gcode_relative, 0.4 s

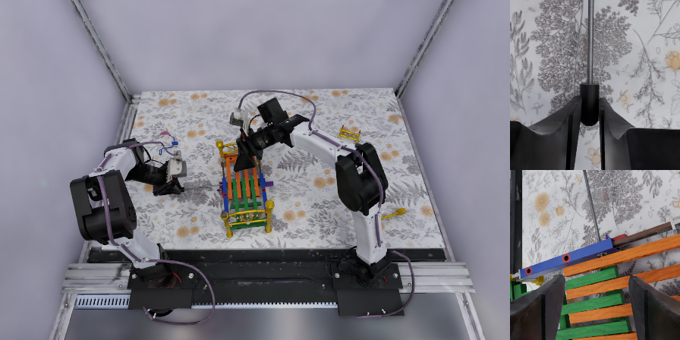R 324 81 144, -15 87 -48, 89 -9 -44, 53. L 270 282 65, 10 -70 -71, -99 -13 -1, 15. Camera -180 10 949, 51 2 -86, 0 -100 -2

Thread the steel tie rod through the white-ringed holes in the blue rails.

T1 G91 G1 X0.0 Y0.0 Z0.0 A0.0 B0.0 C0.0 S53.2
T2 G91 G1 X1.1 Y-10.4 Z0.0 A0.0 B0.0 C0.0 S0.0
